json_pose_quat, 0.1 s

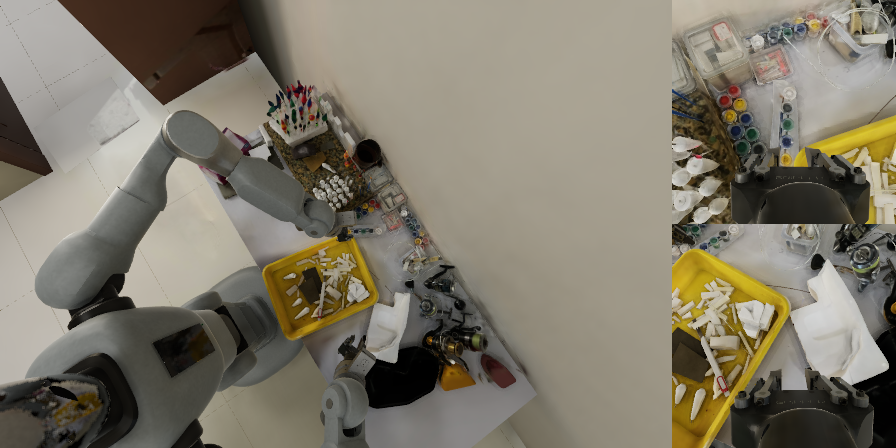R 359 -250 162, 29 10 -95, 34 -94 0, 29. L 549 45 74, 32 -20 -92, -51 -86 1, 33. Camera 409 -52 1141, 10 14 -99, 83 -56 0
{"right": {"position": [0.359, -0.250, 0.162], "rotation": [0.025, -0.973, -0.171, -0.151], "gripper": 0.029}, "left": {"position": [0.549, 0.045, 0.074], "rotation": [0.055, 0.947, -0.257, 0.186], "gripper": 0.033}}

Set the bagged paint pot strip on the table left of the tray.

{"right": {"gripper": 0.030}, "left": {"position": [0.558, 0.045, 0.062], "rotation": [0.054, 0.946, -0.254, 0.193], "gripper": 0.034}}
